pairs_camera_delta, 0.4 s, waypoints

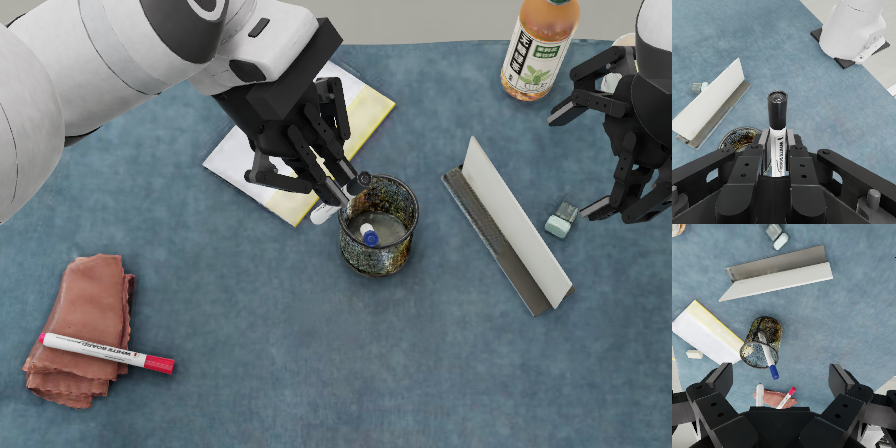R 218 -54 826, -46 36 81, 25 93 -27, 85. L 0 -39 854, 53 64 56, -53 76 -37, 14. Camera 1004, 0 -38 -92

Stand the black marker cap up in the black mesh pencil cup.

R: position x=+0 y=+0 z=+0 rotation rx=+0.1 ry=-0.5 rz=+0.4 grip=+1 | L: position x=+48 y=-25 z=+3 rotation rx=-1.5 ry=+11.6 rz=-3.2 grip=-14
